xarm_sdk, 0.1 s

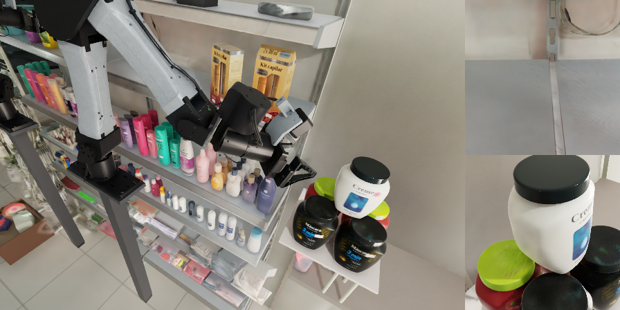R 186 -691 308, 64 -69 -33, -74 -67 -6, 98. L 256 320 427, 98 0 -18, 0 -100 0, 98. Camera -242 -742 600, 71 36 -60, 50 -86 8
right.set_servo_cartesian([185.7, -691.2, 308.2, -170.2, -70.4, -57.5])
right.set_gripper_position(848)
left.set_servo_cartesian([256.4, 320.3, 426.6, 178.8, -79.6, 1.1])
left.set_gripper_position(849)

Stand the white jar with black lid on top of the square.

right.set_servo_cartesian([185.7, -690.0, 334.8, -176.0, -73.6, -52.1])
left.set_servo_cartesian([256.4, 320.3, 426.7, 178.7, -79.6, 1.0])
